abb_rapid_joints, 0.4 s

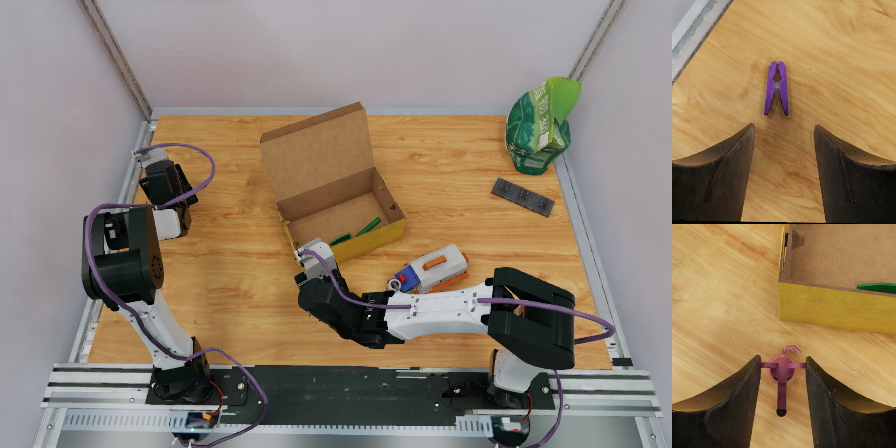R joints 75 96 51 6 37 24, 196 70 82, 74 44 -51, 52 -85 3, 37. L joints 11 106 49 26 -15 -10, 449 435 42, 76 41 -50, 49 -87 2, 45. Camera -162 10 956, 50 2 -87, 1 -100 -1
T_ROB_R: MoveAbsJ [74.7,95.8,50.9,6.4,37.4,24.1], vmax, fine, tool0;
T_ROB_R: g_MoveTo 37.2;
T_ROB_L: MoveAbsJ [11.2,106.0,49.2,26.0,-14.8,-9.7], vmax, fine, tool0;
T_ROB_L: g_MoveTo 45.5;

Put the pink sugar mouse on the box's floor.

T_ROB_R: MoveAbsJ [74.7,96.1,50.3,6.8,37.4,24.0], vmax, fine, tool0;
T_ROB_R: g_MoveTo 0.0;
T_ROB_L: g_MoveTo 46.5;
